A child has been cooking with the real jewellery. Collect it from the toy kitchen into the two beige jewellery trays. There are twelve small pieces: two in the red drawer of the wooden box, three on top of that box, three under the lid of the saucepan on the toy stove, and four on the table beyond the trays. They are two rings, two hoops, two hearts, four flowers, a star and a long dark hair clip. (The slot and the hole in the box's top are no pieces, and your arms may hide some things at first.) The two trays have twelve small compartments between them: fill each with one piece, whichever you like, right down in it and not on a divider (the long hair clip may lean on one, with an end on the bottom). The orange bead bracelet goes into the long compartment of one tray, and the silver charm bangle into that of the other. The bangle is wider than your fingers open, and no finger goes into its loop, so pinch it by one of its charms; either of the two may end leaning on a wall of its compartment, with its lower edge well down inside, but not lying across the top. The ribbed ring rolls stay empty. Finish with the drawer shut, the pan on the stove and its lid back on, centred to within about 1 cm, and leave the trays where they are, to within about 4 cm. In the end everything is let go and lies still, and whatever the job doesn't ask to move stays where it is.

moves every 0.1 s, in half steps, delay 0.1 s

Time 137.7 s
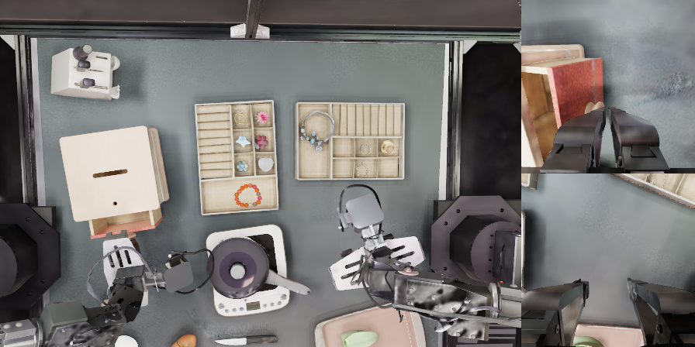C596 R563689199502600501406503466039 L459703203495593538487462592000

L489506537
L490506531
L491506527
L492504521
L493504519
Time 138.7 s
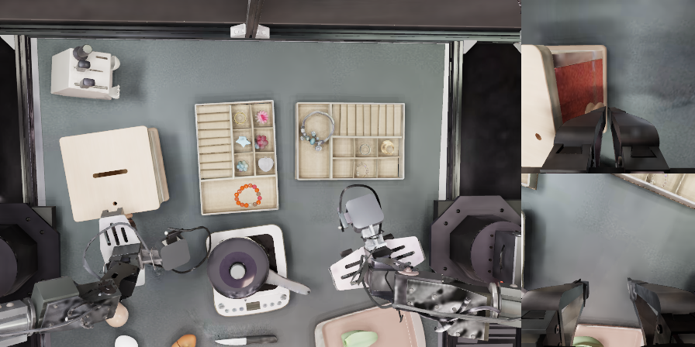C596 R563689199502600501406503466039 L458703212495592538486462591000

L492506507
L493506505
L493506505
L492506507
L495506506
L494506504
L497504501
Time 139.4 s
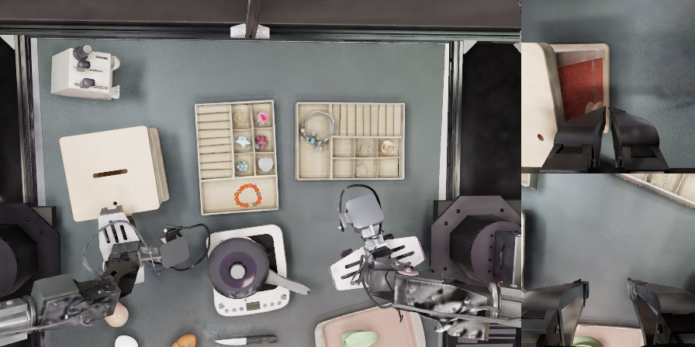C596 R563689199502600501406503466039 L457704213494592538486462591000

hold
hold
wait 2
L502478486
L504458469
L510430469
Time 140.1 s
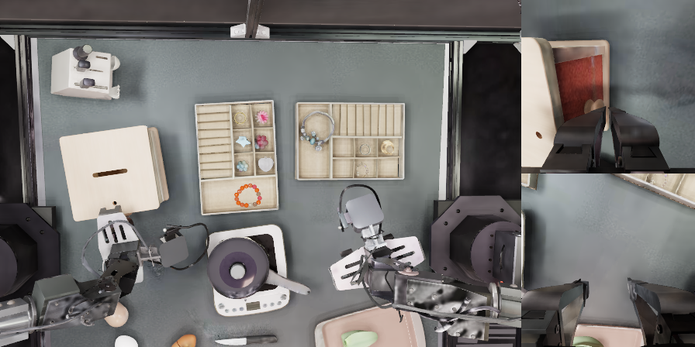C596 R563689199502600501406503466039 L456703213492592538486461591000

L517412475
L527406482498502495540
L533406483498502495540
L554434475490516497532
L575460465483530498512
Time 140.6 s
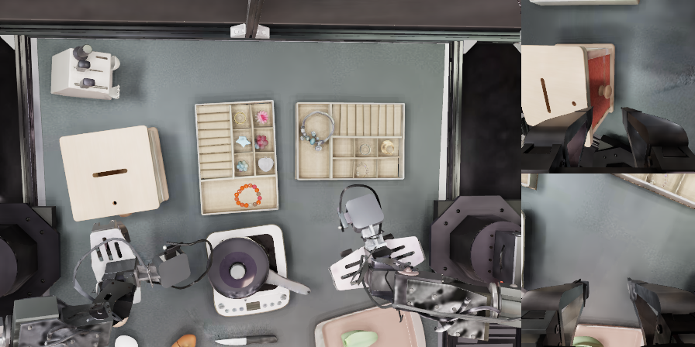C596 R563689199502600501406503466039 L459687209492592538488461591035

L559480471486522498500
L562488472486520498500
L575490469485524499500
L575490469485524499500
L578488467483526498500
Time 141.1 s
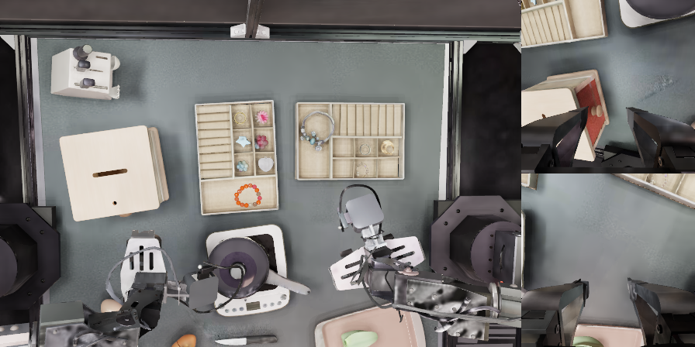C596 R563689199502600501406503466039 L471684204496596529508471595042

L584488463483528498500
L578488467484524497500
L579486465484524497500
L584486465484528497500
L576486466484526497500
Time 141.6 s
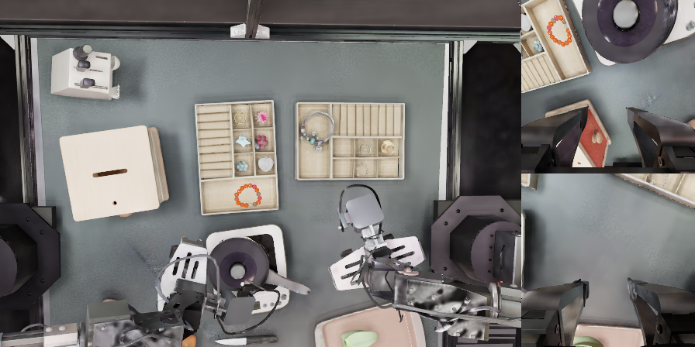C596 R563689199502600501406503466039 L487684198498598519528482594042

L577484464483524498500
L583482462483526498500
L576482466483524498500
L572484466481526498500
L572486466481530498500
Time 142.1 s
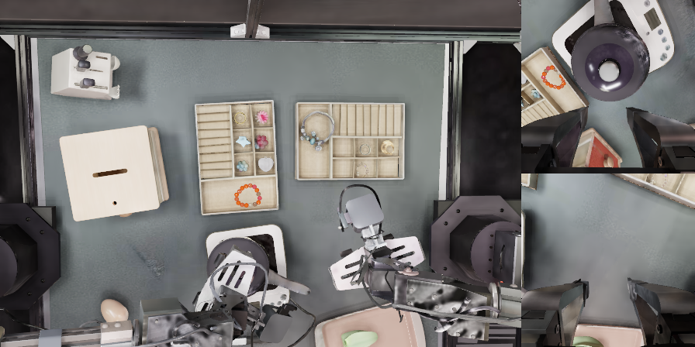C596 R563689199502600501406503466039 L500685192498600509546493589042

L553510472487520496500
L530532479492508494500
L517520484495502493500
L511502487496502494500
L505490489498502495500
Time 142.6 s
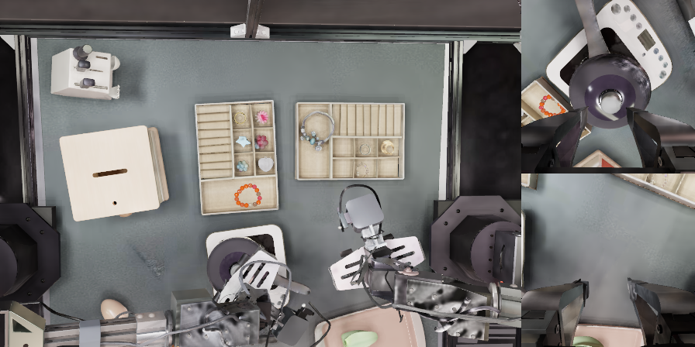C596 R563689199502600501406503466039 L509691188498600502556500583042

L504488491
L504486491
L505486489
L505496489
L504506491
L503516495
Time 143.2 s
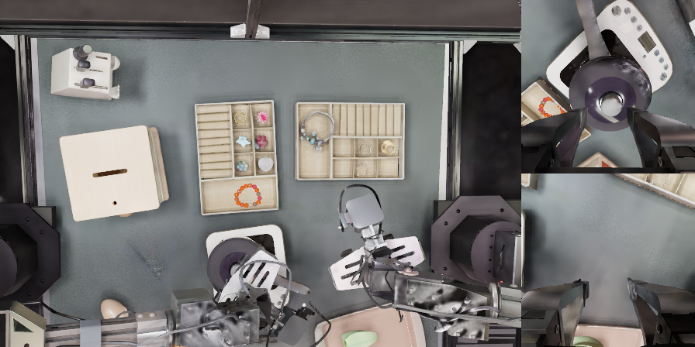C596 R563689199502600501406503466039 L509691188499600501556499583042

L500522496
L501516494
L498510495
L499504493499502502460
L498506495499502502460
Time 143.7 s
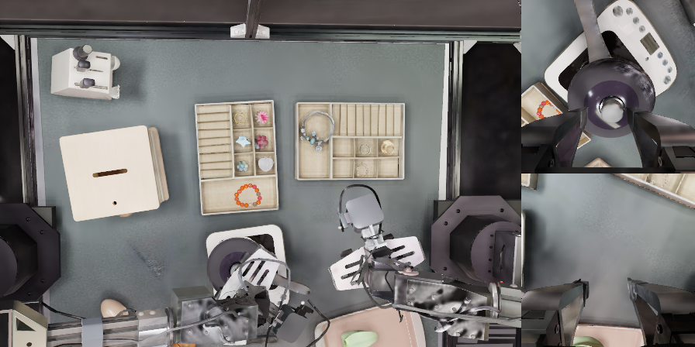C596 R563689199502600501406503466039 L510694188500600501556499583042

L500502496499502502473
L500502496500502500476
L500502496500502500476
L500502496500502500476
hold
L500502496
L500502496
hold
L498474495
L495448493
L468446484
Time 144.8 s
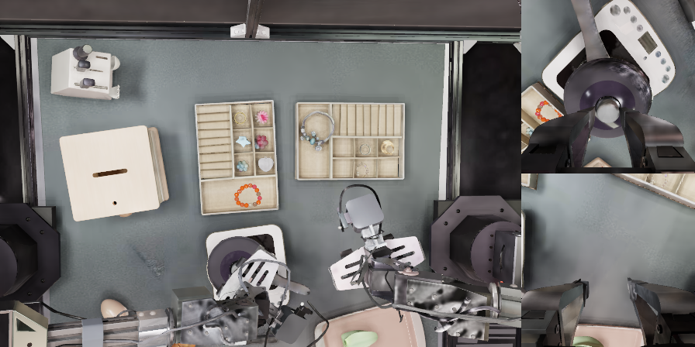C596 R563689199502600501406503466039 L509693187499600501557500582025

L448450484
L434462484498496495490
L428472483
L424480483
L421482484
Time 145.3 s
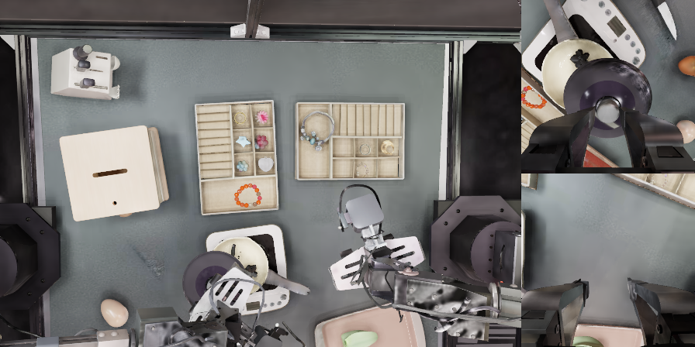C596 R563689199502600501406503466039 L498687183498600501558500581025

L447484490
L445486489
L435488488
L424486483
L445492489
